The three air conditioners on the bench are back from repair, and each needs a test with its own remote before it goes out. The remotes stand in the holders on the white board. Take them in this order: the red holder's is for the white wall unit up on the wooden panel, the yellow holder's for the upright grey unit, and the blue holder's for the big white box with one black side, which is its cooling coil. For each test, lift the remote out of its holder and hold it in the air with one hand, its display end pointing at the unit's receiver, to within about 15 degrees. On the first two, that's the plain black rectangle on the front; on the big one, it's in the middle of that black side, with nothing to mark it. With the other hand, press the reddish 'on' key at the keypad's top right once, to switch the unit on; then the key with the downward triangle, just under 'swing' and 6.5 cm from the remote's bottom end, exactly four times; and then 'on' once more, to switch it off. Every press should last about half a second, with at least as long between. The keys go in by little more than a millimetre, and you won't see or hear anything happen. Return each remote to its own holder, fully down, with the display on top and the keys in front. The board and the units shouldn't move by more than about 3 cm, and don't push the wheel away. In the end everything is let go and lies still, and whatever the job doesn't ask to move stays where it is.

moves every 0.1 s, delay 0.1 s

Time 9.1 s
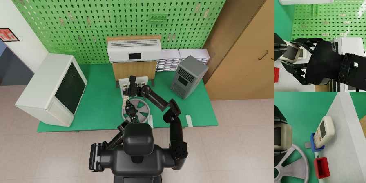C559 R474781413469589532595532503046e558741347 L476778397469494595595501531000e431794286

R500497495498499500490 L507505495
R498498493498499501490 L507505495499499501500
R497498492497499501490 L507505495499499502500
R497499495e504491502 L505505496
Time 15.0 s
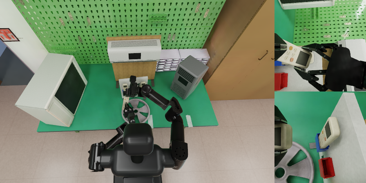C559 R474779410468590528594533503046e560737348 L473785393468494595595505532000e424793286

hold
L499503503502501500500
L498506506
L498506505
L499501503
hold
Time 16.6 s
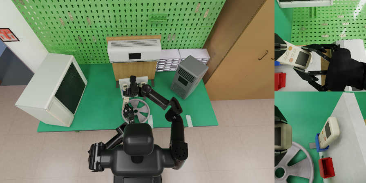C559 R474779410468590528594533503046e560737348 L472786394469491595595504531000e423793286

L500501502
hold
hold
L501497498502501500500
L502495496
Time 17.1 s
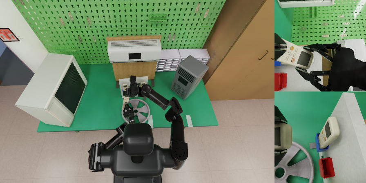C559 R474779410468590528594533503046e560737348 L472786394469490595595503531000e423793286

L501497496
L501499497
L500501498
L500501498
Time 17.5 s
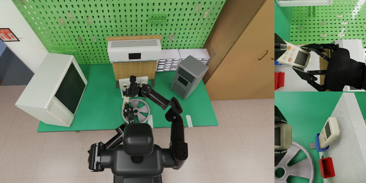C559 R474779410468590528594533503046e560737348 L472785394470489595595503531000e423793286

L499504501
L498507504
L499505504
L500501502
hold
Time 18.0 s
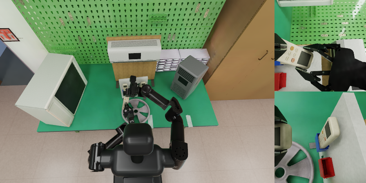C559 R474779411468590528595533503046e560737348 L472787395470489595595504531000e423793286

hold
L501498499502500500500
L502495496503501500500
L502496496
L500498498
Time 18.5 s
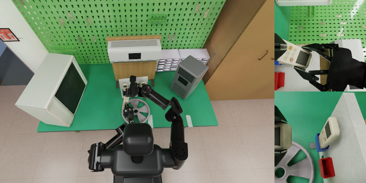C559 R474779410468590528594533503046e560737348 L472786394470487595595503530000e423793286

hold
hold
L499503502
L498506505
L498505504
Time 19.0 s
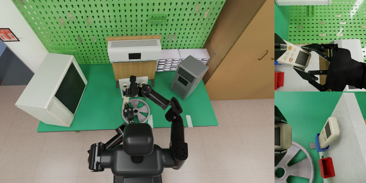C559 R474779410468590528594533503046e560737348 L472787395471486595595503530000e422793286

L499501502
L500501501
hold
L500498499
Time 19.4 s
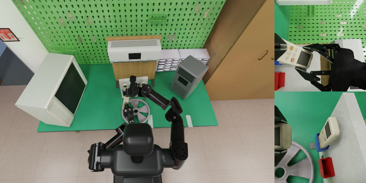C559 R474779411468590528595533503046e560737348 L472787395471486595595503530000e423793286

L501495496
L508486505
L515480516
L515478519
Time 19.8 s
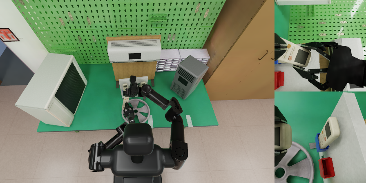C559 R474779410468590528594533503046e560737348 L475783397471487595595504530000e425793288

L511483517
L506492511
L503496506
L500502505
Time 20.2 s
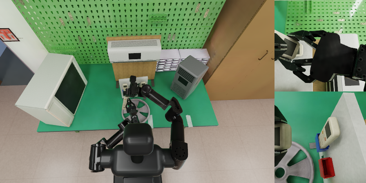C559 R474779410468590528594533503046e560737348 L477779402471486595595503530000e428792293

L499505506e496497508
L499503504e496497507
hold
hold
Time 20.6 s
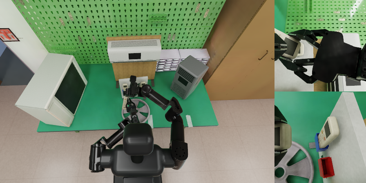C559 R474779411468590528595532503046e560737348 L477780404471486595595503530000e428792295

hold
L500497497
L502493493
L503494491
L503499491
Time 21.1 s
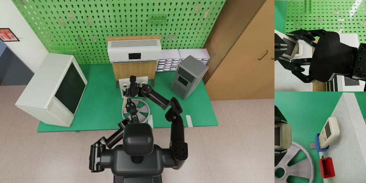C559 R474779410468590528594533503046e560737348 L478778402471486595595503530000e427792295

L502502491
L503502491
L503501493
L501501496
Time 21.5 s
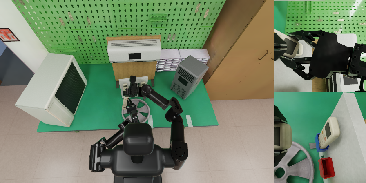C559 R474779410468590528594533503046e560737348 L479778399471486595595503530000e427792293

L500500497
L500500498
hold
hold
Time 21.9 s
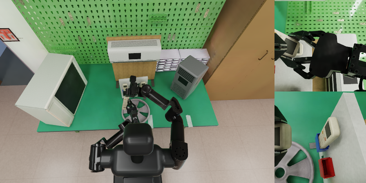C559 R474779410468590528594533503046e561737348 L479778399471486595595503530000e427792293

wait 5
R502499504504500499490 L504501498
R504499508507500498490 L507502496501501501500
R508497513511500497490 L511506495500502502500
R512494516514501496490 L513509494500502503500
R515489517516501495490e517492499 L514513494500502503500
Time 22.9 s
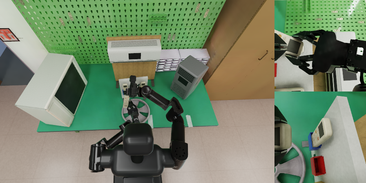C559 R477777415471586542596528508046e563736348 L482780397473485595596506528000e428793292

R516486517517501495490e518491499 L514516494499502503500
R518481517518501494490 L513518494499502503500
R518480515517501494490 L513519494499502503500
R518480514517501494490 L512521494499502504500
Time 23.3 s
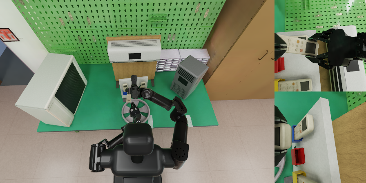C559 R482771422478575563597518513046e569734347 L488787395476485596596511526000e430793292

R518480514517501494490 L512521494500502504500
R517481513516502494490 L512522494500502504500
R516481512516503494490 L512523494499502503500
R511486514515502494490 L511520495499502503500
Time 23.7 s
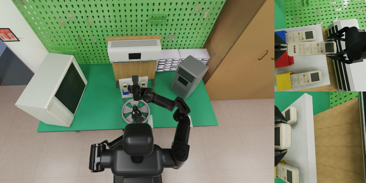C559 R489762428485558580599507513046e573733347 L492795392480484597596516523000e432794291

R507492516512501495490 L510517495500502503500
R503499519506501497490 L506509497
R499502519 L502503499
R498502516
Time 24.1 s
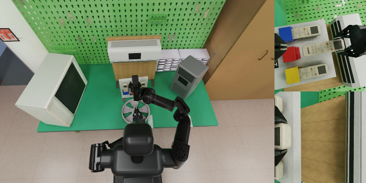C559 R490761435489550586599501512046e573733347 L495800391482483597596519521000e433794291

R498501511
R499504507
R499505505
R500507504
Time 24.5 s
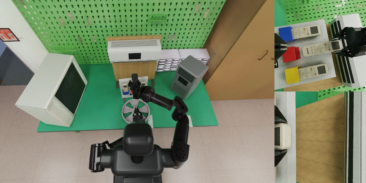C559 R490762438489550586599501512046e570732347 L495800391482483597596519521000e433794291

R500507504
R500508504
R500507504
R500505503
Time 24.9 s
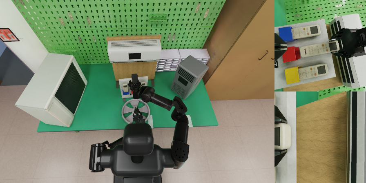C559 R490765440489550586599501512046e569733348 L495800391482483597596519521000e433794291

R499503502
R499501501
hold
hold
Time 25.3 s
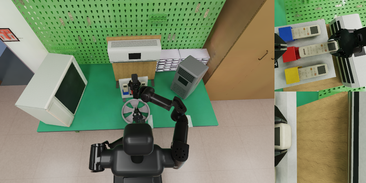C559 R490765441489550586599501512046e569734348 L495800391482483597596519521000e433794291

hold
R500503501
R500505502
R501507501
R500507500
R500507500
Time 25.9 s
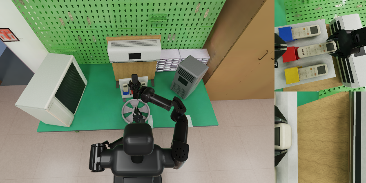C559 R490768441489550586599501512046e568735347 L495800391482483597596519521000e433794291

R500508500
R500508500
R500507499
R500507500
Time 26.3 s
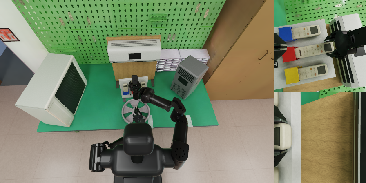C559 R490770441489550586599501512046e568736347 L495800391482483597596519521000e433794291

R500508500
R501508500
R501507500
R500507500
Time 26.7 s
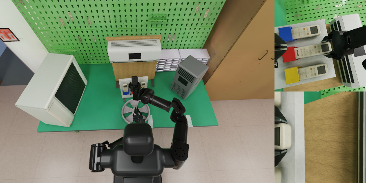C559 R490773441489550586599501512046e568737347 L495800391482483597596519521000e433794291

R500507500
R500507499
R500507500
R500507500
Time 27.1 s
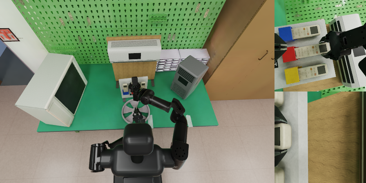C559 R490776441489550586599501512046e568738347 L495800391482483597596519521000e433794291

R500507500
R500508500
R500507500
R500506500
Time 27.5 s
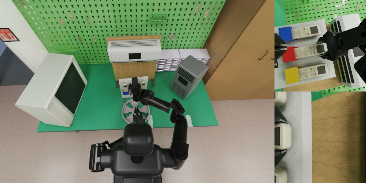C559 R490778441489550586599501512046e567740346 L495800391482483597596519521000e433794291

R500506500
R500505500
R501504500
R500502500
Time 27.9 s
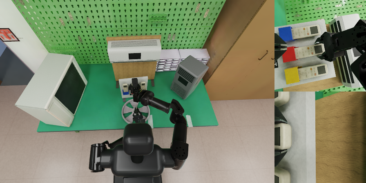C559 R490780441489550586599501512046e567740346 L495800391482483597596519521000e433794291

R500503500
R500502500
R500502499
R500502499
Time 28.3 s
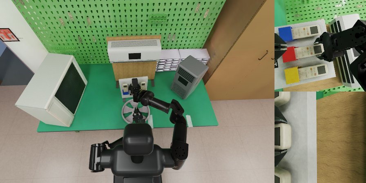C559 R490781441489550586599501512046e567741346 L495800391482483597596519521000e433794291

R500503500
R500503500
R500503499
R501503499
R501503499
R500503499
R500503499
R500500500
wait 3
R500500500500500500524
R500500500500500500524
R500500500500500500521
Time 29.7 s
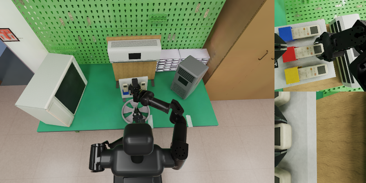C559 R490781441489550586599501512063e567741346 L495800391482483597596519521000e433794291

R500499500500500500506
hold
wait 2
R501493492
R502488482
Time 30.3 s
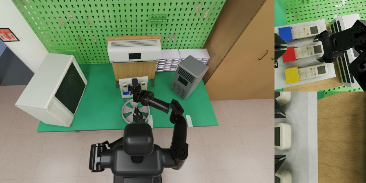C559 R490781440489550586599501512069e569741346 L495800391482483597596519521000e433794291

R510484477502500500500
R517484475503500500500
R517488481503500500500
R524495492
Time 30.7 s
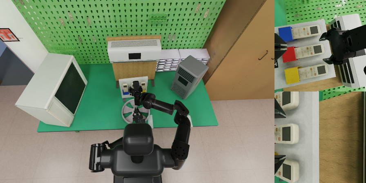C559 R494775430489547587599500513069e577740343 L495800391482483597596519521000e433794291

R531499500502500500500
R533500503503501499500
R526501501
R515502500
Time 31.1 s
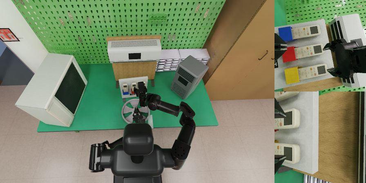C559 R504774431489545589599499513069e585740340 L495800391482483597596519521000e433794291

R512501502
R512502502501500500500
R513502503e507506494
R510503502e506506495
